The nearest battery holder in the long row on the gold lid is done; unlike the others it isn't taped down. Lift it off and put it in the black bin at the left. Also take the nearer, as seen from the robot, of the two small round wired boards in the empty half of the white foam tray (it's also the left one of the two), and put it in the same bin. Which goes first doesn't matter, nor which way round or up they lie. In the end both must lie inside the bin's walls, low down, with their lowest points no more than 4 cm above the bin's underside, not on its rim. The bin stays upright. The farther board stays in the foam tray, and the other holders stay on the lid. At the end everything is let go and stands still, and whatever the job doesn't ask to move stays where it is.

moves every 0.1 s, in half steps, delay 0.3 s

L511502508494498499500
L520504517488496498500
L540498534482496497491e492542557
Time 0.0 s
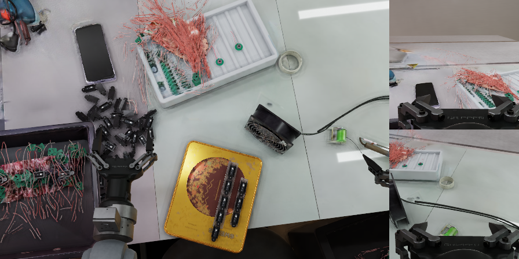C576 R602715300467559574591499541102e619673155 L462713310501525597600499499102e457688146

L550500544474494496491e491560588
L560494549472494496487
L559494551475494494492
L560496549475494494489
L554512546467496501492e341480734
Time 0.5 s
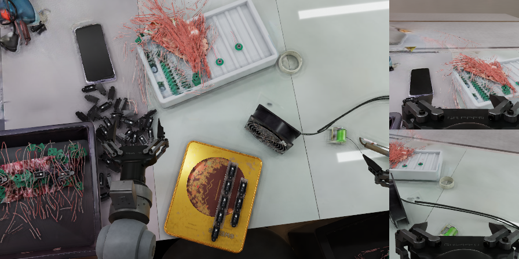C576 R602715300467559574591499541102e619673155 L470716316497543590600498505093e454696160

L560514549464496501489e411480736
L553512552463494503492e474484719
L553504556467492501489e526490686
L553504554472492498492
L551508550470492498489
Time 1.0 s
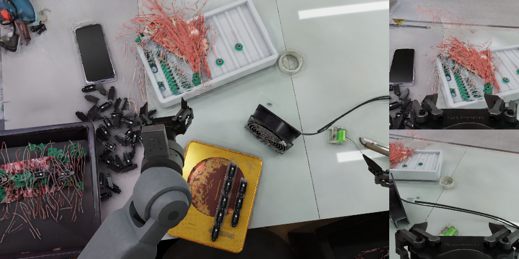C576 R602715300467559574591499541102e619673155 L484718326495565575599494512078e431696205

L541508550469492502493e417274726
L520510557467488505489e480314681
L521510562469486506492e540382627
L538514558470488500489
L539518554470490498493
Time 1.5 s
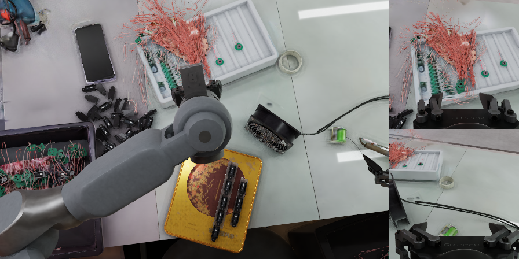C576 R602715300467559574591499541102e619673155 L501720337496584554598494518063e426673253

L515512535484492500495e538454544
L510514530488492502492e533454537
L518522527484494500493
L524518532484496498495
L509512522490496501500e527464524
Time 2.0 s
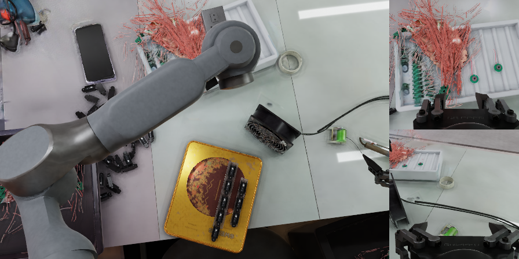C576 R602715300467559574591499541102e619673155 L510723348493594532597498526050e439655274

L506510517496496499493e513458520
L502514516500498502494
L505518511
L507514509
L505514507e511480510
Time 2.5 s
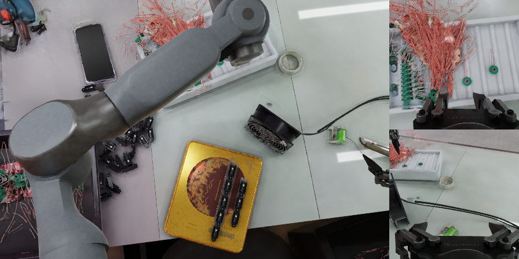C576 R602715300467559574591499541102e619673155 L514727353493597523596500529041e447648280

L505516507498500500500e511476510
L505508511
L505508511
L503506505
hold
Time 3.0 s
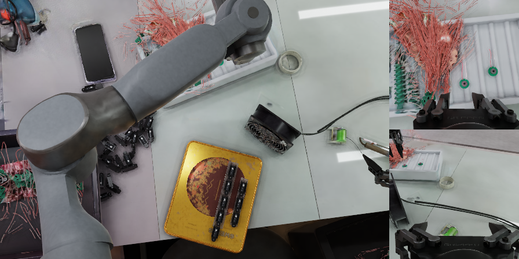C576 R602715300467559574591499541102e619673155 L516731354493597522596500529038e449645282

hold
hold
L502506502
L501510504
L501514504
L501514504
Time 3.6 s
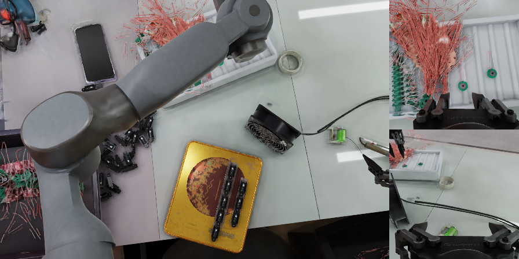C576 R602715300467559574591499541102e619673155 L516732356493597523596500529038e451645283

L501512504
L501512504
L501514506
L501512504e510494503
L499512504e510494503
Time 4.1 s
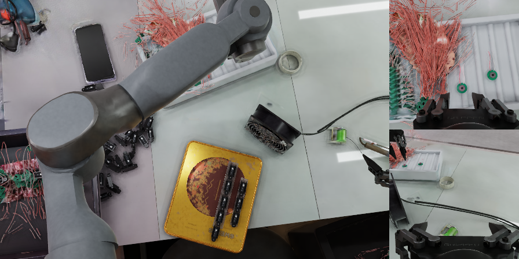C576 R602715300467559574591499541102e619673155 L517735357493597523596500529038e452646283

L499510508
L501508508
L501510504
L502514502
L502514502
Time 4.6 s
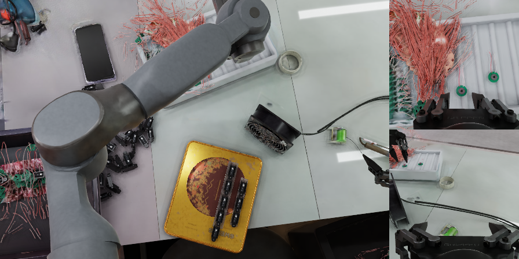C576 R602715300467559574591499541102e619673155 L517738358493597522596500529038e454646283

L500514500
L500514500
L500514500
L502510500
L502508500
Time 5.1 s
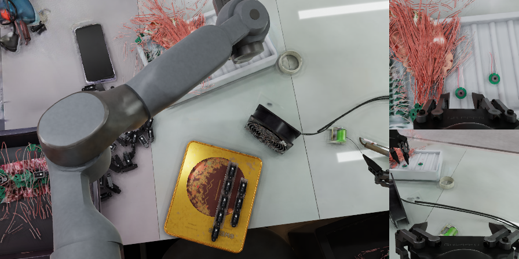C576 R602715300467559574591499541102e619673155 L517741359493597523596500529038e455648283

L502508500
L500508498
L500500500
hold
hold
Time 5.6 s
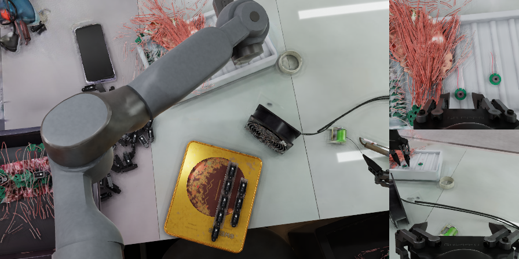C576 R602715300467559574591499541102e619673155 L517743359493597523596500529038e456648283

hold
L500500500500500500494
L500500500500500500494
L500502500500500500488
L500502500500500500488
L498502500500500500488
L498500498500500500488
L500500498500500500488
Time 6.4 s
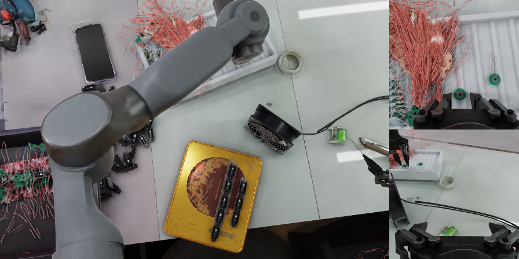C576 R602715300467559574591499541102e619673155 L517742359493597523596500529028e456648283

L500500500500500500489
L498502500500500500494
L498502500500500500494
L498500500500500500494
L498500500500500500504
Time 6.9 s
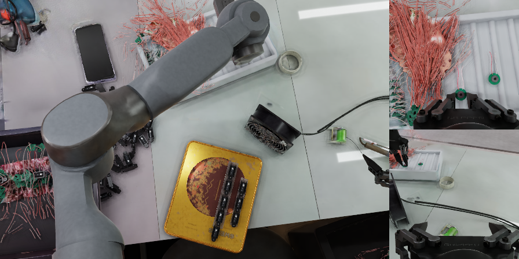C576 R602715300467559574591499541102e619673155 L517743359493597523596500529020e456648283

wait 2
L498476500
L498452500
L498430502
L495424495
L480432485502498500500
L473436476
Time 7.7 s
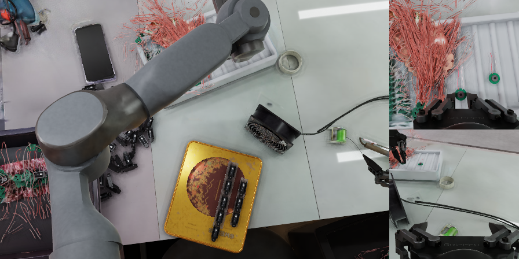C576 R602715300467559574591499541102e619673155 L517737359493597522596500529020e453646283

L463454464500496498500
L459464462502494498500
L452478457502492500500
L454486453500492500500
L452490453500490500500
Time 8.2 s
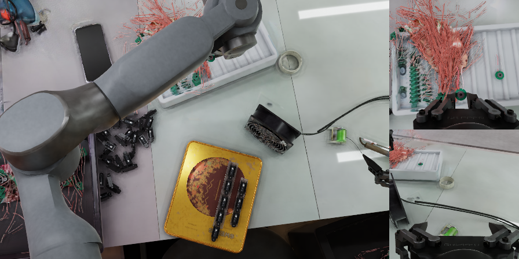C576 R602715300467559574591499541102e619673155 L509723353492597522595500532020e443640281

L452494453502490498500
L453498451500490498500
L451498450500490500500e446482466
L451496450500490500500e449476464
L448494452502490500500
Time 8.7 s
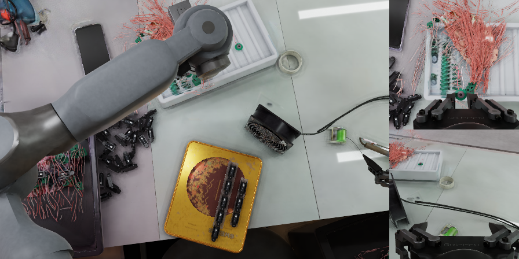C576 R602715300467559574591499541102e619673155 L495721341490597522591500541020e428639273

L450494452502490500500
L450496452502490500500
L448498452500490500500
L447500450500490500500
L448498452500490500500e458480452
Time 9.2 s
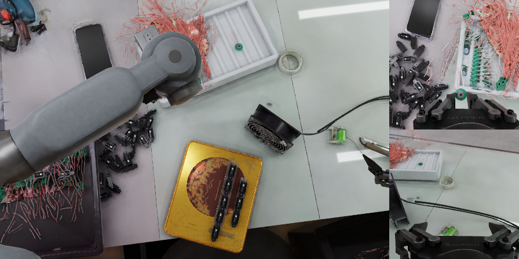C576 R602715300467559574591499541102e619673155 L481720329488597521587500550020e414636263

L449498450500490500500e460476452
L450494454502490500500
L450496454502490500500
L450496454502490500500
L448498454500490500500
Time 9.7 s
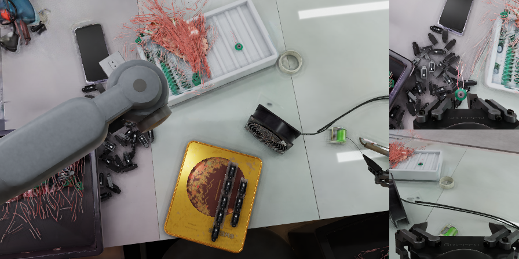C576 R602715300467559574591499541102e619673155 L466720317485597520581501558020e403633250

L448498452500490500500
L448498452500488500500
L448500452500488500500
L448500454502490500500
L448498454502490500500
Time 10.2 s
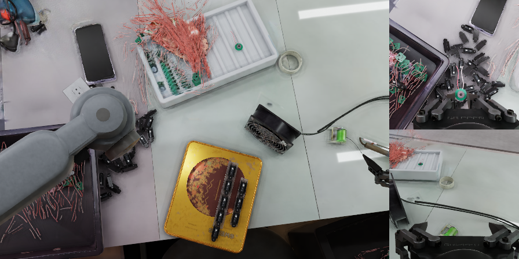C576 R602715300467559574591499541102e619673155 L452720305483597518575501566020e395631234

L450498452500490500500
L450498452500490500500
L448500452500490500500
L448500454500490500500
L448498454500490500500
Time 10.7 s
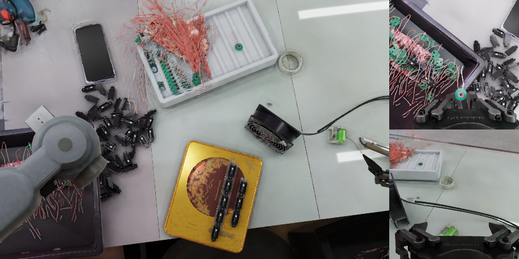C576 R602715300467559574591499541102e619673155 L438719293481597517568500573020e390628215

L446498454502488500500
L446500454502488500500
L448500452500490500500
L448498454500490500500
L446504454500490500500
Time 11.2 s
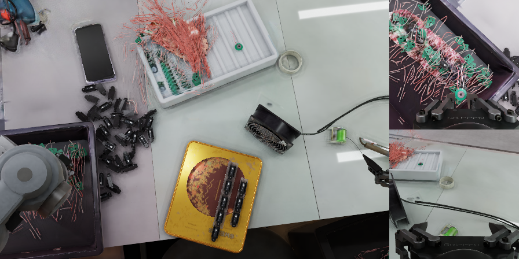C576 R602715300467559574591499541102e619673155 L424719281479597516560500580020e389625196

L446510454500490502500
L448522454500492502500
L451530459500492500500
L455542461500494500500
L460550468
